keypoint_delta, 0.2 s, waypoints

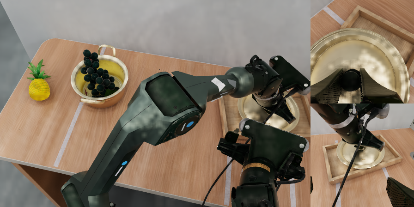R 230 588 292, 33 56 76, 92 0 -39, 99. L 318 675 452, 43 86 27, 52 0 -85, 22. Camera 736, 0 83 56, 100 0 0

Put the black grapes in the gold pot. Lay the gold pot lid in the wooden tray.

R500500500496500502504500498 L499503499512502476483502523
